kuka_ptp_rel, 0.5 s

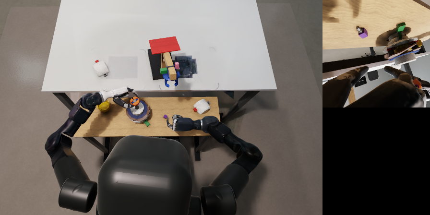R joints -35 -40 63 13 -110 -1 -57, 380 -74 14, 61 64 -47, -60 76 27, 26, tips -1 90 168, 6 138 173, -6 102 117, -26 105 118, -44 107 116. L joints -37 41 -31 3 -11 12 -37, 435 108 102, -28 -81 -52, 94 -33 0, 46, tips -6 74 182, -5 140 187, 9 98 122, 27 101 123, 45 104 119. Camera 12 -37 1085, 37 1 -93, 4 -100 0

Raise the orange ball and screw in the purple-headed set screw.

R: PTP_REL {A1 -3.09, A2 1.73, A3 6.11, A4 -0.03, A5 -15.47, A6 -0.06, A7 8.83}
R: GRIP(32.0)
L: GRIP(30.2)
